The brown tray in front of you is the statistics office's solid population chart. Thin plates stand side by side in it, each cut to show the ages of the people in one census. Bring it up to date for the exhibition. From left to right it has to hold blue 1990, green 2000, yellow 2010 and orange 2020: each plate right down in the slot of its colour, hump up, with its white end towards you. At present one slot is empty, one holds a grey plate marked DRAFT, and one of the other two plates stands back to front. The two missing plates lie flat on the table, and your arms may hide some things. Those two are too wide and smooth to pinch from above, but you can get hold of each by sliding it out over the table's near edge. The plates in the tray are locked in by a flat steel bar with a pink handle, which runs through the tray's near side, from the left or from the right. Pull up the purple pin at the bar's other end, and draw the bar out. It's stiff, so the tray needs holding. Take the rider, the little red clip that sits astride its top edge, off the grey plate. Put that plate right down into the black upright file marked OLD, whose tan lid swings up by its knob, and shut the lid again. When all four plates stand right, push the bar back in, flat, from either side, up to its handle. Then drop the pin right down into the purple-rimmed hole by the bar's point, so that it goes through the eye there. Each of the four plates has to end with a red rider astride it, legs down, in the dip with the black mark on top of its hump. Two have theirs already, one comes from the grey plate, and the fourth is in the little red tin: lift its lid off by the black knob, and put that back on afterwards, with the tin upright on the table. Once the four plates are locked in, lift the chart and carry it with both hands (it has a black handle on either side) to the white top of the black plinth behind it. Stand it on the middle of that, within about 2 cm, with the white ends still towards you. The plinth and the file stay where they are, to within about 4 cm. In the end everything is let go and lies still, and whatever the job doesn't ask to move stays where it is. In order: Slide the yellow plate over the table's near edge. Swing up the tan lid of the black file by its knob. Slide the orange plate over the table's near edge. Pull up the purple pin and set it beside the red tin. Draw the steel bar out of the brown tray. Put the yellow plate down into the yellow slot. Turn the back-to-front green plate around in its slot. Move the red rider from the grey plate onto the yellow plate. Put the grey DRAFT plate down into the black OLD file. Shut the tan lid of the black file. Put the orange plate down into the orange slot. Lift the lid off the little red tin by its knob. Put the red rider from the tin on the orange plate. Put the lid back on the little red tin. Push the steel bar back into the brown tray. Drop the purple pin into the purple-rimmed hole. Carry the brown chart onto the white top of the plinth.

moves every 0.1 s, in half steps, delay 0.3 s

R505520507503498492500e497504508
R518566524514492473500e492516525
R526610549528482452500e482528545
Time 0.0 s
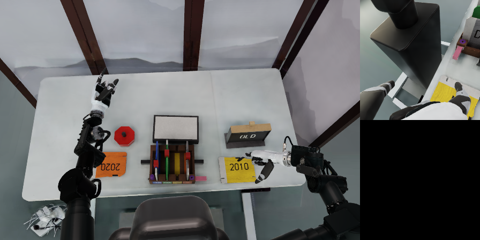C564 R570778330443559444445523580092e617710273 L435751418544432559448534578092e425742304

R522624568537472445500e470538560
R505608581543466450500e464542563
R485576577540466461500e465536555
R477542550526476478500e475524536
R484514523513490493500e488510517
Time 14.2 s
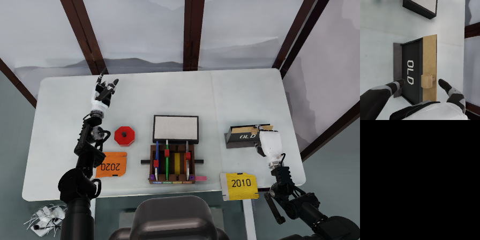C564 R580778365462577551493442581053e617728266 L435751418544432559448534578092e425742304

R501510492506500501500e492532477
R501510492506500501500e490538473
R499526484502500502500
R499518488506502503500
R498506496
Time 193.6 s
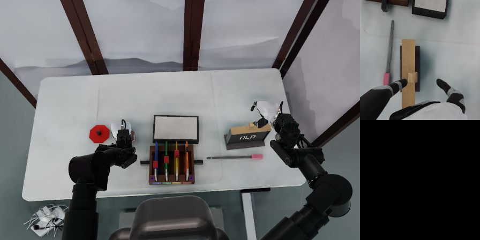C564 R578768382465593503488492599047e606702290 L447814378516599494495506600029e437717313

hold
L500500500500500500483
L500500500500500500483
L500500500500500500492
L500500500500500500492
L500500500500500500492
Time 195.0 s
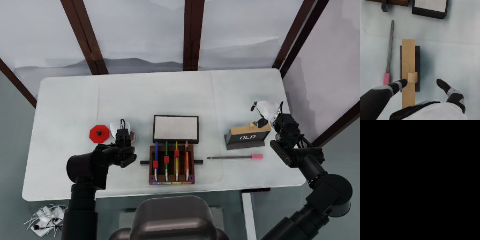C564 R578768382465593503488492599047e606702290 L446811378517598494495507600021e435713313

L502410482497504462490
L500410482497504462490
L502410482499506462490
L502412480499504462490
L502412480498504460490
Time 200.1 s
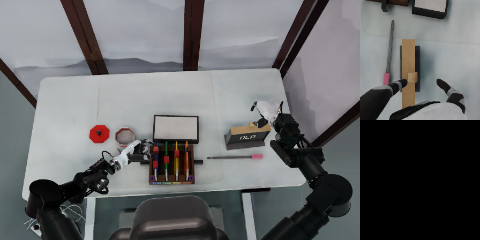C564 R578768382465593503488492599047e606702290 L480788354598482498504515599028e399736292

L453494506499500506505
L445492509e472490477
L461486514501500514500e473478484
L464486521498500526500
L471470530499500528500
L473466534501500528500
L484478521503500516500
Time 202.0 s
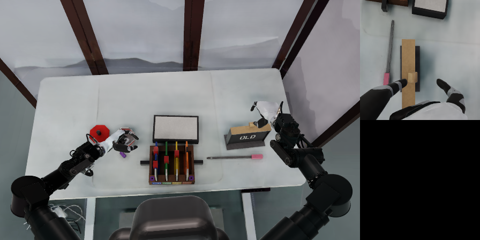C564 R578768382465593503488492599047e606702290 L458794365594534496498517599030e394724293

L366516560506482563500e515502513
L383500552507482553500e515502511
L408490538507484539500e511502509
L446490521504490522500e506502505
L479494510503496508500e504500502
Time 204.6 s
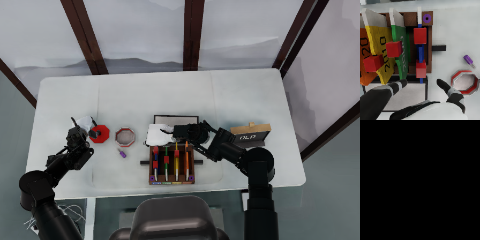C564 R482781355500600496400500501047e563715315 L415803383545588513472500596031e399725297

hold
hold
R500510500500500500483
R500518500500500500483
R498524500500500500491
R498524498
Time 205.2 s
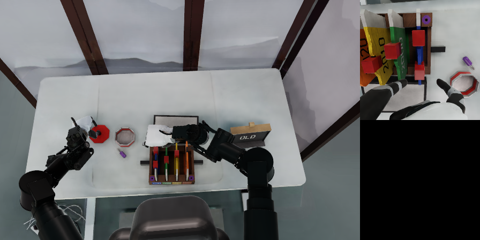C564 R481782355500600496400500500045e563716315 L415803383545588513472500596031e399725297

R498524498
R498524500
R498514500498500500491
R498506498498500500491
hold
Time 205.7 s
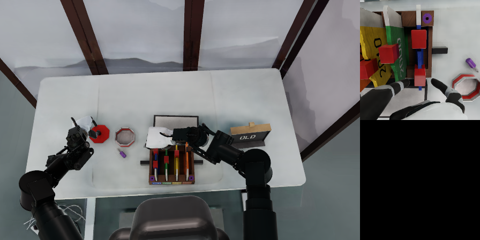C564 R481787355499600496400499500034e562718314 L415803383545588513472500596031e399725297

hold
hold
hold
R500500498500500500485
R500500500500500500485
R500500500500500500495
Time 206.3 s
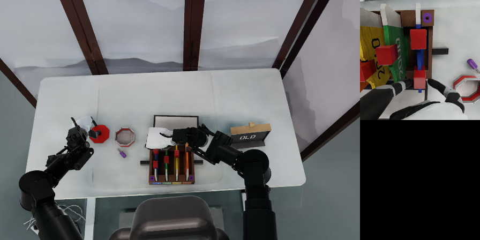C564 R481788355499600496400499500024e562719314 L415803383545588513472500596031e399725297

R500500500500500500495
R500500500500500500495
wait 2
R500484500
R500470500
R500438504
R502418504
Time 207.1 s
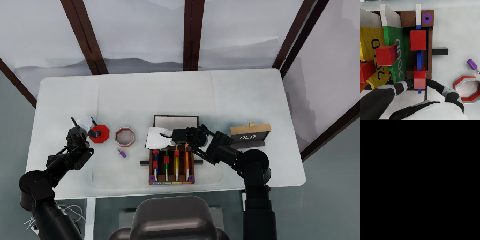C564 R481788355500600495400500500016e562719314 L415803383545588513472500596031e399725297

R501442506
R503478506
R504498502
R502498500
hold
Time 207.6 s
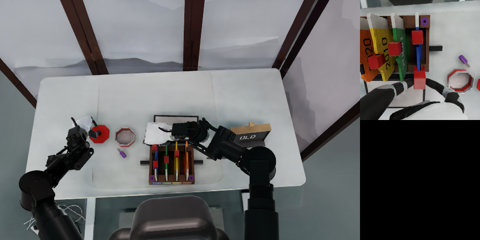C564 R481776355499600495400499500016e564712315 L415803383545588513472500596031e399725297

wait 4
R512498501e512504499
R544496502502498504490e549516492
R586496504505496509490e590530478
R624498507509500507490e618536463
R642498509514502503490e621534449
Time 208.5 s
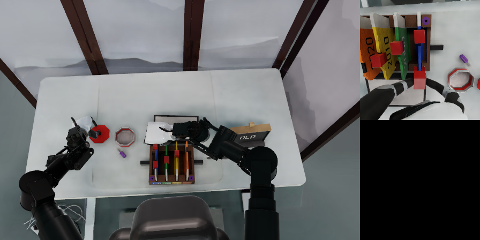C564 R483775355499600496400499499016e567713314 L415803383545588513472500596031e399725297

R632500506514504497490e603526445
R594504503509504495490e568516458
R545506496e530508479
R512506497
R502504498
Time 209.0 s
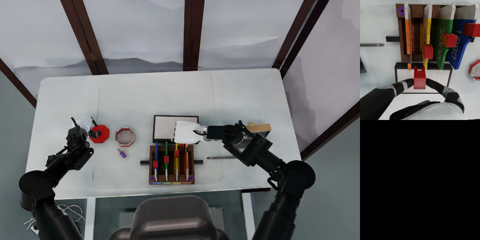C564 R509772357496600509400496497016e589719305 L415803383545588513472500596031e399725297

hold
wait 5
R500510498
R500520498
R498526500
R498526500
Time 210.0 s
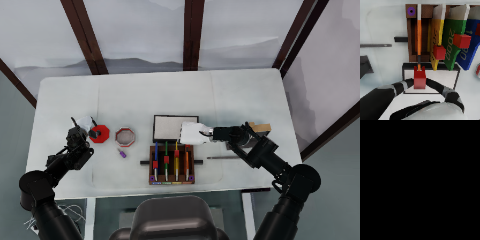C564 R513773357497600509400497497016e593720303 L415803383545588513472500596031e399725297

R498526498500498502490e496496504
R498526498e496492504
R499516506
R498518504
R498522500
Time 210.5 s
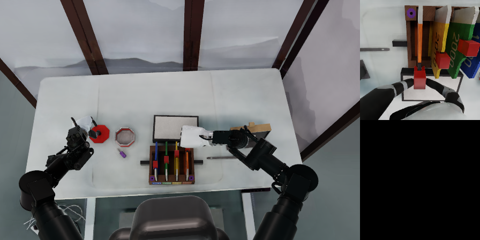C564 R513780356496600508400497496016e592722303 L415803383545588513472500596031e399725297

R498522498
R498520500
R498520500e491496505
R498518500e493492507
R495504506
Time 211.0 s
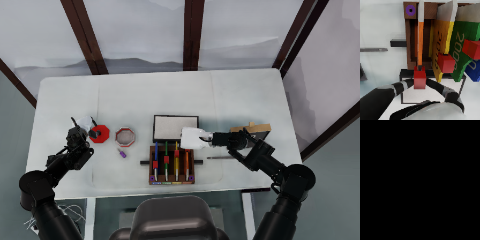C564 R513784356496600509400496496016e591723304 L415803383545588513472500596031e399725297

R498500504
hold
R498500502500500500514
R498500500500500500514
R498498500500500500511
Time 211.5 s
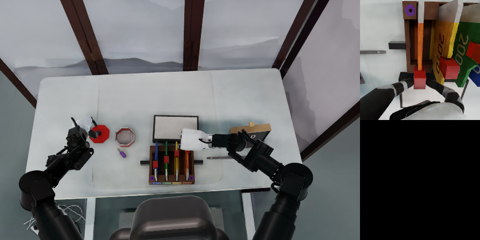C564 R513787356496600509400496496016e590723304 L415803383545588513472500596031e399725297

hold
hold
hold
hold
R504474496500500500515
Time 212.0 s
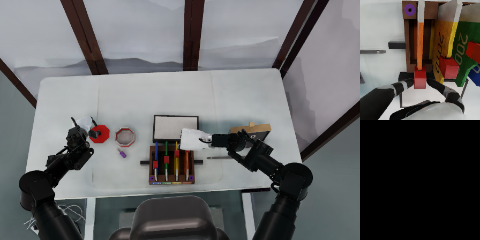C564 R513787356496600509400496496021e590722304 L415803383545588513472500596031e399725297

R507448493500500500515
R525442488502500500509
R542450482
R533472489
R516488499e509482495
Re500488500
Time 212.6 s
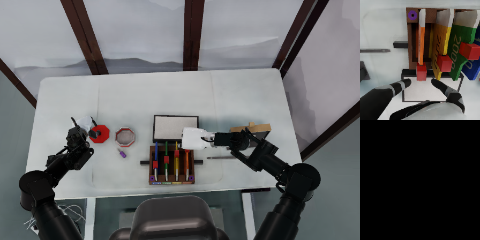C564 R515779354496600509400496496032e594718303 L415803383545588513472500596031e399725297

R500494504
hold
hold
hold
hold
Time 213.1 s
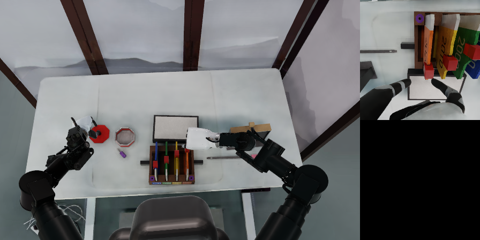C564 R518776353496600509400496496032e597715301 L415803383545588513472500596031e399725297

L500510500
L500520500
L500528498
L500530496
L502530496
L500530496
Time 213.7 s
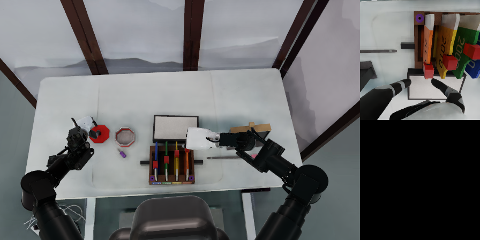C564 R518776353496600509400496496032e597715301 L415805383545588514472499596031e400727297

L500528498
L500528498
L502518498498500500485
L500510496498500500485
L500504498500500500493
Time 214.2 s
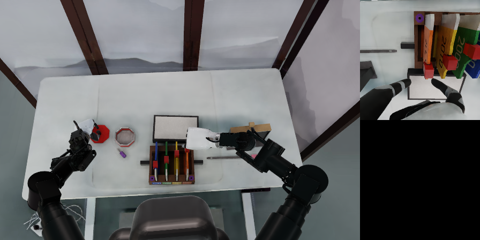C564 R518776353496600509400496496032e597715301 L415812383545588514472499596031e402731298

hold
hold
hold
L500502498500500500487
L500500498500500500487
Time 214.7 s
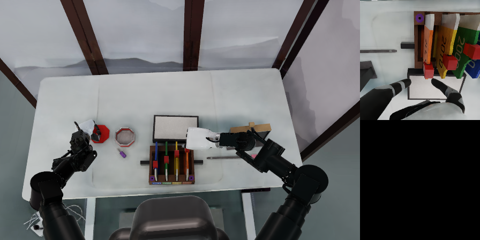C564 R518776353496600509400496496032e597715301 L415813383545588514472500596021e403732298

L500500500500500500494
L498500500500500500494
L498500500500500500494
hold
hold
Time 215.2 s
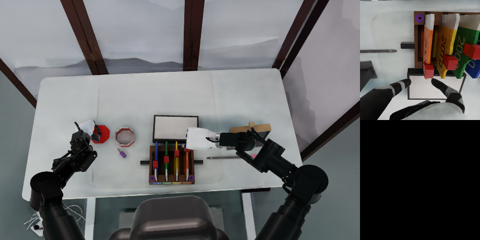C564 R518776353496600509400496496033e597715301 L415813383545588514472500596016e403731298

L500476500
L500450500
L497430506
L495428506
L497454506
L497480506
L500496502
hold
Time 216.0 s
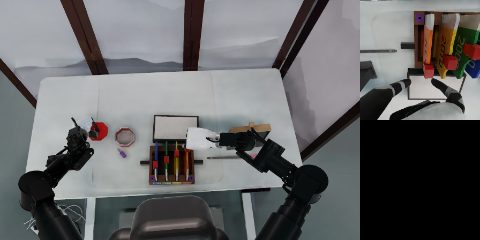C564 R518776353496600509400496496033e597715301 L415802382545588513472500596016e399725297

L502496502
L502496502
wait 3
L520498502e507496507
L568498504502504496490e524488522
L622496503505508494490e547476540
L645494495503506494490e564464550
L630492484502504498490e570456549
L592492478502502504490e563458538
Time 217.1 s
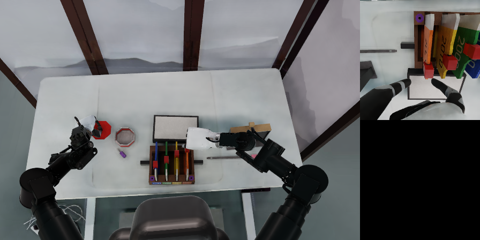C564 R518776353496600509400496496033e597715301 L422801382546587514472499596016e401722299

L554492485501500506490e544470524
L524492496e521486510
L510496501
hold
hold
